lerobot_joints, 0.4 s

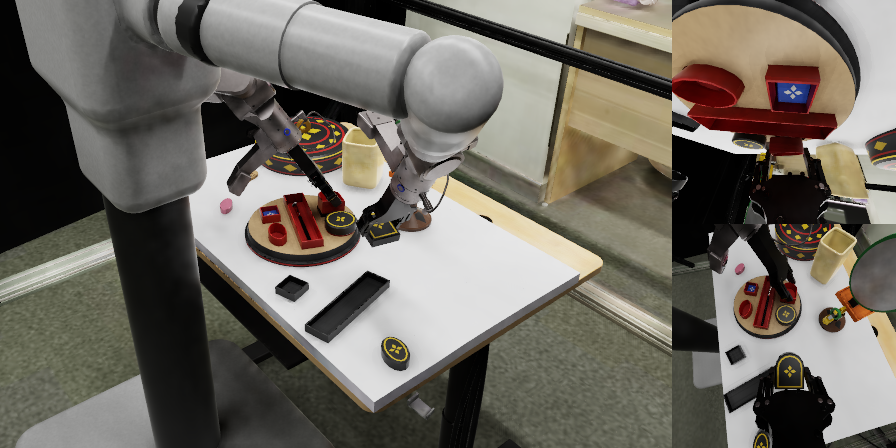R joints 88 73 -128 -112 43 14 25, 312 -192 121, 12 52 -85, 97 -23 0, 52. L joints -14 28 54 -105 112 -43 -43, 372 24 59, 47 -30 -83, 38 92 -12, 57. Camera -359 -932 783, 51 66 -55, 79 -61 0
{"right_j1.pos": 87.8, "right_j2.pos": 72.7, "right_j3.pos": -128.5, "right_j4.pos": -111.9, "right_j5.pos": 42.5, "right_j6.pos": 14.2, "right_j7.pos": 25.1, "right_grip.pos": 74, "left_j1.pos": -14.0, "left_j2.pos": 28.4, "left_j3.pos": 53.6, "left_j4.pos": -104.6, "left_j5.pos": 112.0, "left_j6.pos": -43.2, "left_j7.pos": -42.7, "left_grip.pos": 82}

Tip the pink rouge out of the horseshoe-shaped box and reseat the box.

{"right_j1.pos": 87.8, "right_j2.pos": 72.7, "right_j3.pos": -128.5, "right_j4.pos": -111.9, "right_j5.pos": 42.5, "right_j6.pos": 14.2, "right_j7.pos": 25.1, "right_grip.pos": 15, "left_j1.pos": -14.1, "left_j2.pos": 28.6, "left_j3.pos": 54.1, "left_j4.pos": -103.5, "left_j5.pos": 112.7, "left_j6.pos": -42.4, "left_j7.pos": -41.4, "left_grip.pos": 23}
